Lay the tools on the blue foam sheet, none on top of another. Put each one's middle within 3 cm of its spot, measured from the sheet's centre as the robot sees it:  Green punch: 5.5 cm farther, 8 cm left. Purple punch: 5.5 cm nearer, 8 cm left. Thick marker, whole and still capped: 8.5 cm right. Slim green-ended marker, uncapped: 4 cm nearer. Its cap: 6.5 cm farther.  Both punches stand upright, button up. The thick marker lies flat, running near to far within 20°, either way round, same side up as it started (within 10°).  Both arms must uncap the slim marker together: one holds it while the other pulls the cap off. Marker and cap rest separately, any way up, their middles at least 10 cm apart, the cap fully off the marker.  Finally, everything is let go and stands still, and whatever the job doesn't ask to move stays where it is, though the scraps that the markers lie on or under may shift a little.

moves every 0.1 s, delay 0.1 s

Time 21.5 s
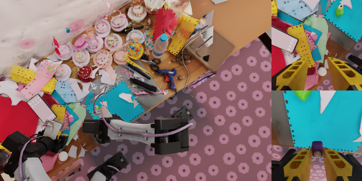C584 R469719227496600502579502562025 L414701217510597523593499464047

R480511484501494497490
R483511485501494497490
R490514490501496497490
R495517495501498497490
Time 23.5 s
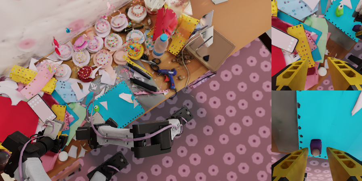C584 R462729221499600502574500568045 L414701217510597523593499464047

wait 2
R500488501501499500500
R500476501500498500500
R507463510500495500500
R511452518500492502500
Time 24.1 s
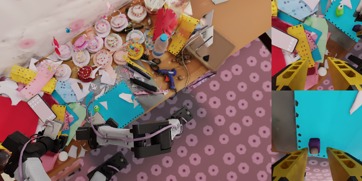C584 R463728221501600502572497569045 L414701217510597523593499464047

R518459528500492503500
R523471536500493503500
R530488539500493501500
R525496527500494499500
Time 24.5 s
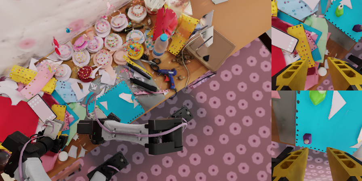C584 R468718229498600502568500574045 L414701217510597523593499464047

R521496525500493500500
R518494527500493503500
R523494533500493504500
R516493527500495504500
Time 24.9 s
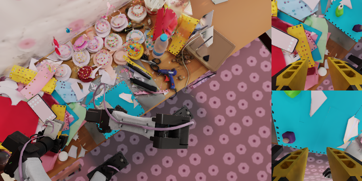C584 R477720237502600502564497577045 L414701217510597523593499464047

R514493526500494504500
R516495528500493504500
R523497532500492504500
R517495526500494504500
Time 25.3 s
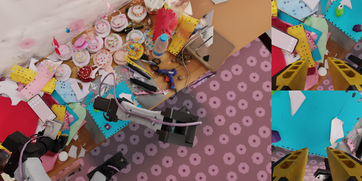C584 R484721247502600501561498579045 L414701217510597523593499464047

R514494525500493504500
R515495528500492504500
R522497532500492504500
R517496525500494504500
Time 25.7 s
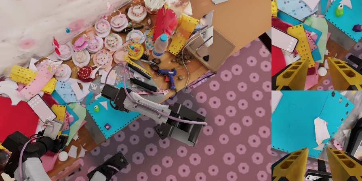C584 R491721256501600501557499582045 L414701217510597523593499464047

R515495524500492504500
R515495526501491504500
R519496529501492504500
R517497525501494504500
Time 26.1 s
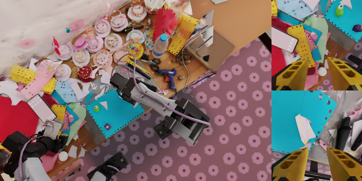C584 R498722264501600500553499585045 L414701217510597523593499464047

R513496520501493504500
R509495517501494504500
R508495516501495504500
R507496514500496503500
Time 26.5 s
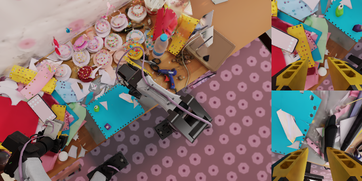C584 R503723271500600500550500587045 L414701217510597523593499464047

R505496512500496503500
R503496510500497503500
R503496510500498503500
R502496510500499503500
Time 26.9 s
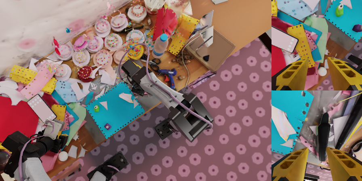C584 R506723274500600500547500588045 L414701217510597523593499464047

R502497510
R500497509500499503500
R498496507
R497496506
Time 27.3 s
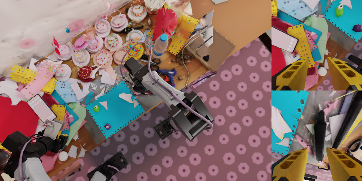C584 R508723276500600500546500589045 L414701217510597523593499464047

R496495505
R496495505
R496495505
R496495505
